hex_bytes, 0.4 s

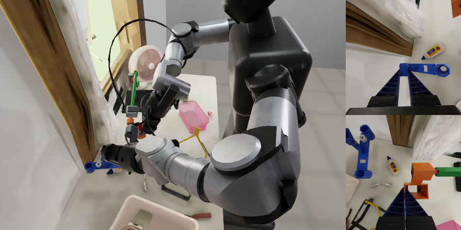R -127 665 538, -50 87 -3, -9 -1 100, 4. L -230 617 394, -67 59 45, 68 73 7, 22. Camera 828, 1 71 70, 100 -1 0

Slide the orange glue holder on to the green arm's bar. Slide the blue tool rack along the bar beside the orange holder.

7EF9FC7FE800800800FFF800800800800800800FFF
